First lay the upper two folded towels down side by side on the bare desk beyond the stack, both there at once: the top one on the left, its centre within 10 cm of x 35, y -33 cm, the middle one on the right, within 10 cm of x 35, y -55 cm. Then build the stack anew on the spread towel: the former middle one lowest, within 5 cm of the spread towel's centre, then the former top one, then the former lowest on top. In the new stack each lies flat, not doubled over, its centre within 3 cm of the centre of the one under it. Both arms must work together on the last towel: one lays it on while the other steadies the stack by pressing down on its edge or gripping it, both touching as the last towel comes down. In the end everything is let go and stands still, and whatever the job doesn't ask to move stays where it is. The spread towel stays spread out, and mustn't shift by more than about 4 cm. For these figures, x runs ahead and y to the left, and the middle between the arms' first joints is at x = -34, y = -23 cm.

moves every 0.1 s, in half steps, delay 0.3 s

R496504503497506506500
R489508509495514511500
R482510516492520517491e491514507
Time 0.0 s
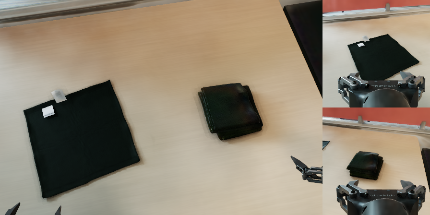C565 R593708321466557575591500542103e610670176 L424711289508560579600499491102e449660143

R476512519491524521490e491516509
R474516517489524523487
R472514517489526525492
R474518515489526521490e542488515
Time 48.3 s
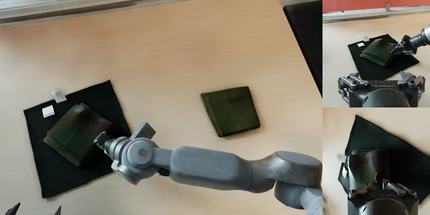C565 R447744337449576540560565453014e575688292 L424711289508560579600499491102e449660143

R505488495500500500521
R506486497500500500514
R513462493500500500509
R517442490
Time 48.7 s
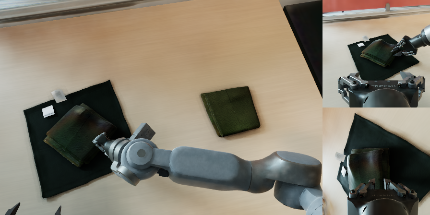C565 R447743337449577540560564453024e575688292 L424711289508560579600499491102e449660143

R509456495
R502484500e503504494
R504504500e499508490
R502506496
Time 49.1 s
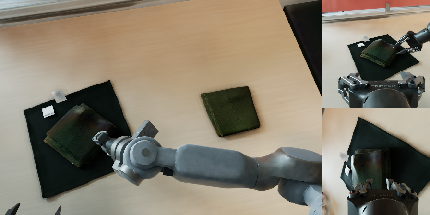C565 R449735335449577539560564453035e577687294 L424711289508560579600499491102e449660143

R500504496
R500504496
R500504496
hold
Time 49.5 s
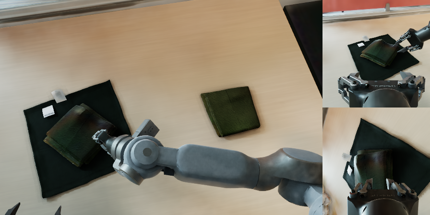C565 R450734335449576540560565453035e578687294 L424711289508560579600499491102e449660143

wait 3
R530494504500506500500 L502502504
R560490507500512500500 L501504508
R548492506500508500500 L501504506500502500500e470482498
R546492504500508500500e531516476 L501506508500504500491e458476499
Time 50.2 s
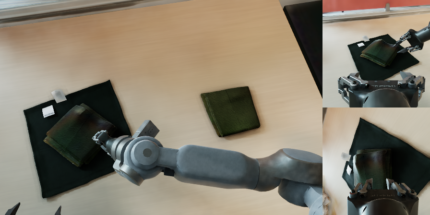C565 R450735335450577540560564452035e578687293 L424711289508560579600499491102e448659143

R562490505500512500500e539522464 L503512508498504500491
R576494505498514500500 L503512510498504500493
R548494504500510500500 L501506508
R548494506502508500500e530516465 L503508512498502500489e459484507
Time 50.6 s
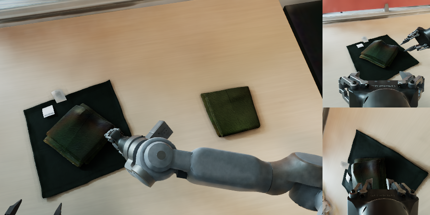C565 R461733336453577544557564449035e585689290 L424711291509560579599499490097e443658143

R562496505500510502500e538522452 L506512519498504500489e446482512
R578500505498514502500 L508518519498506502492
R550498504500510500500 L503512512
R548498504500508500500e523516458 L502510518500504500486e460490515
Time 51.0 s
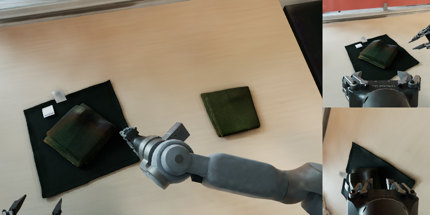C565 R472732337456576547553564445035e592691285 L425713293511561579599499488088e437657145

R562498505500510500500e529520443 L503516525500506500486e443488523
R578502505498514500500 L507522527498508502489
R550500504500508500500 L504516517
R552498506500508500500e523510456 L504512521498506500484
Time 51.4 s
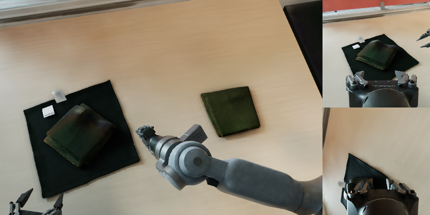C565 R486731339460577550548564441035e600694276 L426715298513561578599499483072e428656149

R564498506500512500500e527512441 L505518527498508500485e446490534
R578502505498514502500 L506520533500508500489e437486541
R550500502500508502500 L502516518
R554498506502510500500e521504458 L502516518498504500484
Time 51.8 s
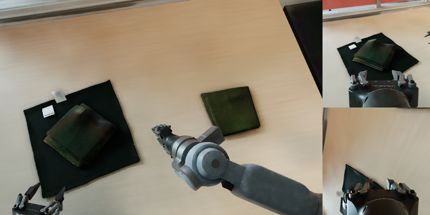C565 R495731340463577553545564438035e605695269 L428718302517562577598499480061e421656153

R564498506500512500500e520506448 L505516529498506502485
R576502505498512500500 L506520533498508502489e446490548
R550500506500508500500 L504514521e456478533
R550500506502508500500e517500462 L502516518498506500484
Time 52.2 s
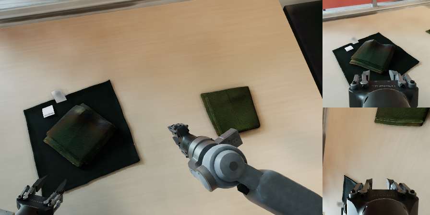C565 R507731341466576555540565435035e611696260 L429721307520562576597499475046e413655160

R564498506500512500500e518500450 L505518525498508500485
R578500505500514500500 L504518533500508502489
R550498506500508500500 L501514522
R552500504500508498500 L502516520498504500484e467484536
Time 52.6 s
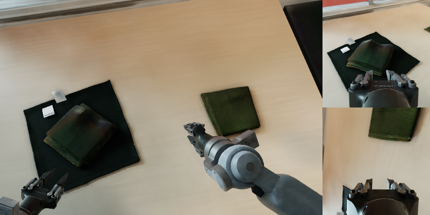C565 R519731342470577557535564432035e616695252 L430724312523563574596499470032e405653167

R564498506500510500500e515494456 L505518527498506500485e460480548
R580500508500514500500e517492446 L504520533500508502489
R550500504500510500500 L502516518
R550498506500508500500 L500518518498504500489
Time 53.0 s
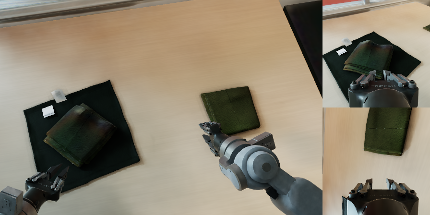C565 R530731343474577559531564430035e621693246 L432727317526564572594499466017e399653175

R564498508500510500500 L505524523498506500489e481500538
R581500510502514498500e519486456 L503526529500506502495e481504542
R552500504502510500500e504496464 L500520516
R544514505500510500500 L501518512
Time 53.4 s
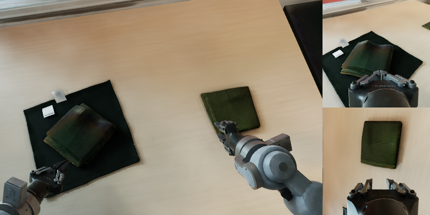C565 R542731344478577560526564428035e624692238 L433730321529564571593499462002e395653182

R545522509500512500500 L502520514
R551528510498514500500 L502520514
R543524507498512500500e491504475 L501516512
R525524509500508498500e482510480 L501514510
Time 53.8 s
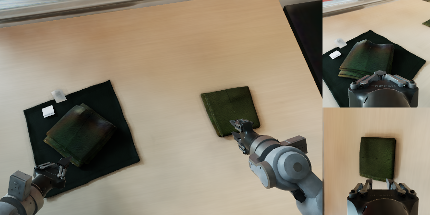C565 R553733345483576562520565426035e626690232 L434734325530565570592500460000e393654187

R507526507500506500500 L499512506
R502524504 L500510504e495498509
R502520504 L499508506e495496509
R502518504500504500500 L500506504
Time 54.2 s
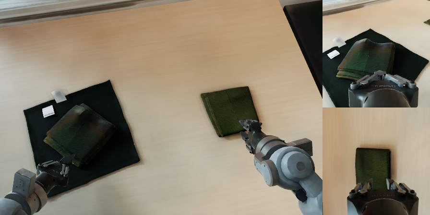C565 R559737347488577563516564425035e624691228 L434737327530565570592500460000e394657189

R500516502e481510492 L500504504
R498514502 L500504504
R500514502 L500506504
R502512504500504500500 L500506504
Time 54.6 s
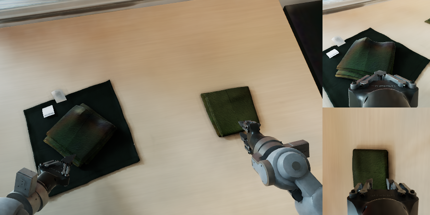C565 R560741348489577563514564425035e622692228 L435739328530565570592500460000e393658191

R502508502 L500504502
hold
hold
hold
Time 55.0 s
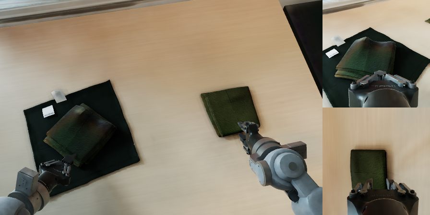C565 R560743348490577563513564424035e620693227 L435740328530565570592500461000e394658191

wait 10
R498510500 L500504502
R498522500 L502510504
R498526498 L501514506
R500526496 L501514506
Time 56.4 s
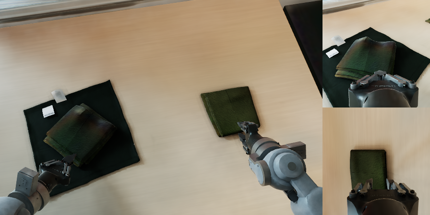C565 R560744349490577564512564424035e619694227 L435740328530564570592500461000e394659191

R498524500498498500487 L500512504
R497524506498498500487 L502512504
R497520506498500500468 L502514502
R500516500498500500475 L500514502
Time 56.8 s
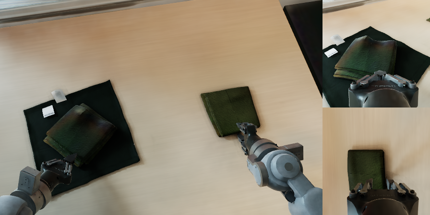C565 R560747349490576564512565425033e619694226 L435742330530564570592500461000e395661192

R500512496498500500482 L500516498
R500510496498500500485 L500516498
R500488496500500500485 L498514496
R500468498504500500486 L499512494
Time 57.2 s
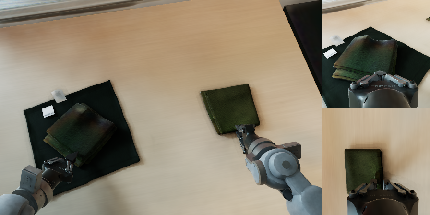C565 R559749351490576564512565425015e618695227 L436743331530564571592500460000e395663193

R500442504508500501490e499498490 L497510492
R499428508510500501490e497500490 L497510492
R497436508510500501490 L497510492
R496440516510498501490 L497510492
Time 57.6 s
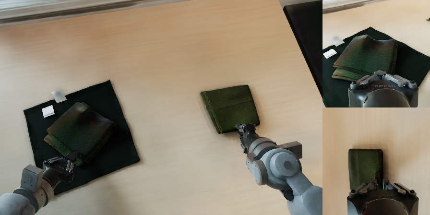C565 R559745351490575565512566426015e618695227 L436743332530563571592500460000e396663194

R495442522508500501490 L497510492
R496438530510500501490 L497510492
R498456520508500503490 L497510492
R498468518506500501490 L497510492
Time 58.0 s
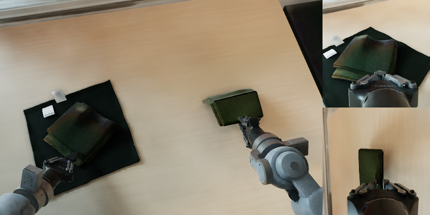C565 R559734353489571570512571430015e618695227 L436743332530563571592500460000e396663194

R498470518 L497510492e494490503
R496470520506498501490 L497510492e494490503
R498474516e489506507 L499512492
R501482512e489506505 L499510494
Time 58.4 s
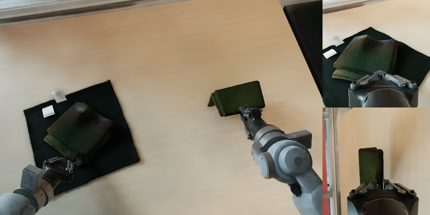C565 R558726358489568573511574433015e618695230 L436743332531563571592500460000e395663194

R499482512504500500490 L499510494
R499484510 L499510494
R497486508 L499510494
R497484510 L499510492
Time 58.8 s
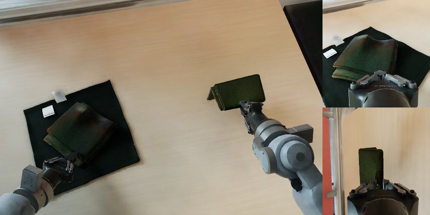C565 R558722360488566574511575435015e616696232 L436744332530563571592500460000e395663194

R497484510502500500490 L499508492
R497490506 L499508494
R498496502 L499510494
L499510492
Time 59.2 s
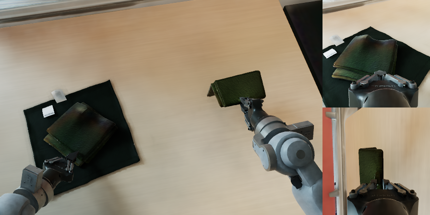C565 R557720362488565575511576436015e616696234 L436744332530563571592500460000e395663194

L499508492
L499508492
L499508494
L499510494
L499510492
L499508492
R470498498502494500490 L499508494
R440496497502486500490 L499510492
R446498496500488502490 L499510492
R450498498500490500490 L499508492
R436500496500486500490 L499508494
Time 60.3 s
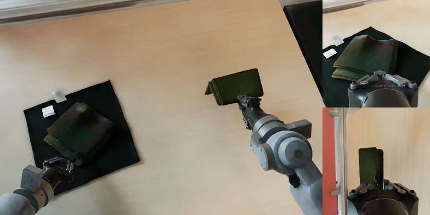C565 R553718362486564575513577437015e615697235 L436744332530563571592500460000e395663194

R422498495498482500490 L499508494
R454500498498490500490e476510513 L499510492
R454498500500490500490e473512511 L499510492
R438502497500486500490 L499508494
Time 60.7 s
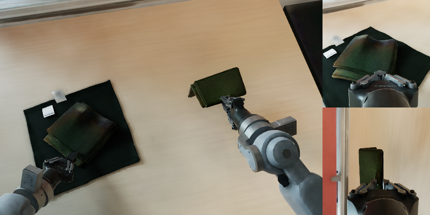C565 R541718361478564574518577439015e612699239 L436744332530563571592500460000e395663194

R424500495500484500490 L499508492
R452500496500490500490 L499508492
R452500498500490500490 L499510492
R440500497500486500490 L499510494
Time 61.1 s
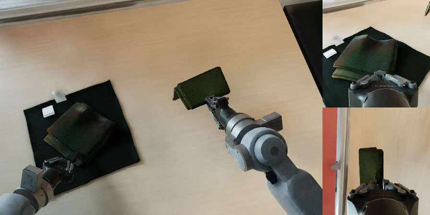C565 R529717361472564571524577440015e607701243 L436744332530563571592500460000e395663194

R424498495498482500490 L499508494
R454500498498490500490 L499508492
R452500500500490500490 L499508492
R438502497500486500490 L499510494
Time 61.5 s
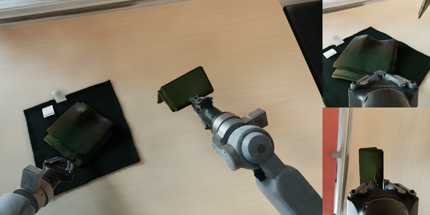C565 R518716360466564569529577443015e603702248 L436744332530563571592500460000e395663194

R424498495500482500490 L499510494
R452500498500490500490 L499508492
R452502498500490500490 L499508492
R438502497498486500490e487494541 L499508492
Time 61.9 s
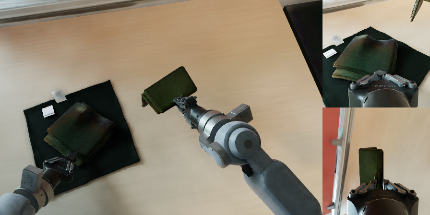C565 R506716360459564565535577446015e598702253 L436744332530563571592500460000e395663194

R424498497500482500490e484492550 L499508494
R456500501500490500490 L499510494
R454504496500490500490 L499510492
R440504497500486500490 L499508492
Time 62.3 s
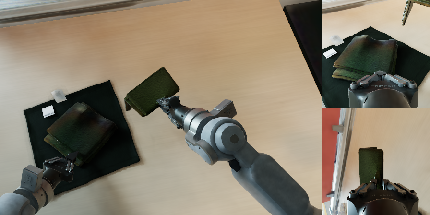C565 R494715359453564561539577449015e594702259 L436744332530563571592500460000e395663194

R424502497500484500490e478488550 L499508494
R454502500500490500490e497484544 L499508494
R456502501 L499508492
R444506499500496498490 L499508492
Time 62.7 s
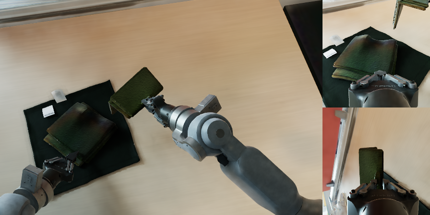C565 R483715358448564556544577453015e590701265 L436744332530563571592500460000e395663194

R422504493498492500490e459488539 L499508494
R452504498e485484539 L499510494
R456506501500496500490 L499510492
R442508499500496500490 L499508492
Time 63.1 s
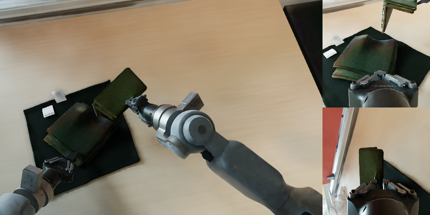C565 R471715357445564554546577455015e585699272 L436744332530563571592500460000e395663194

R426508495500494500490 L499508492
R452504498e481480540 L499508494
R454506498500496498490e484474546 L499508494
R445508503500496496490 L499508492
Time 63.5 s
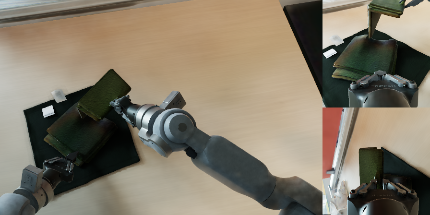C565 R460716357443564552547577457015e579697278 L436744332530563571592500460000e395663194

R426508497500494500490 L499508492
R452506498 L499508494
R456510499498496498490e480474536 L499510494
R440510499498496498490e468466545 L499508492
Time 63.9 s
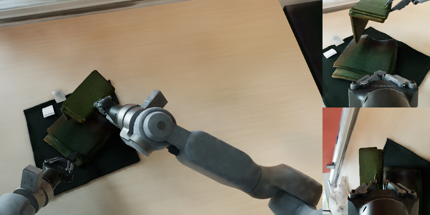C565 R448716356442564550549577459014e573693285 L436744332530563571592500460000e395663194

R427504501502494498490 L499508492
R445528491 L499508494
R465548492500496498490 L499508494
R504558482 L499508492
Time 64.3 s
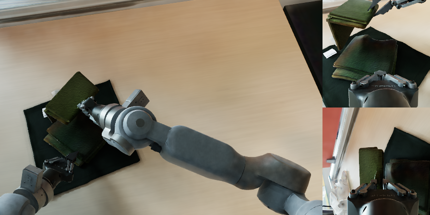C565 R436717355440564547550577460014e566689290 L436744332530563571592500460000e395663194

R535552478 L499508492
R554544466497502496490e555510497 L499510494
R556534456495500493490e556504501 L499508494
R553528460495498491490 L499508492
